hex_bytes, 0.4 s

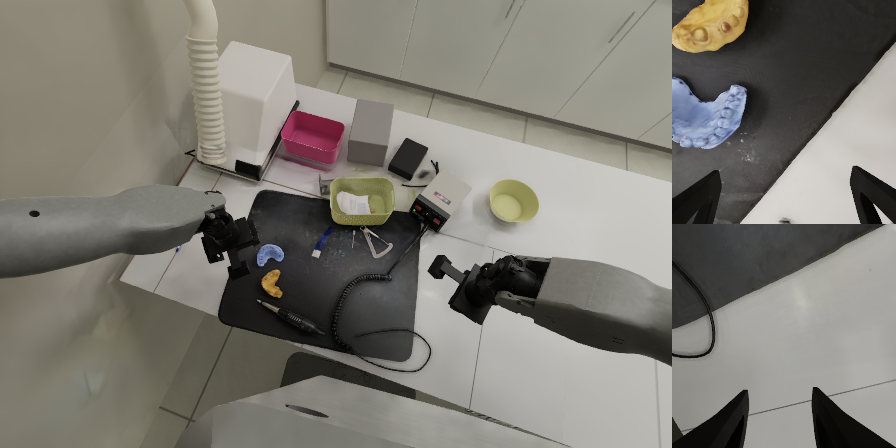R 280 737 146, -8 100 5, 58 0 81, 40. L -243 805 285, 0 100 -2, -92 -1 -40, 80. Base. Head 14 66. Camera 878, 1 91 41, 100 -1 0

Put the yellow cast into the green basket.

8008008008008008008E9A736A78718267E263617D800800800800800
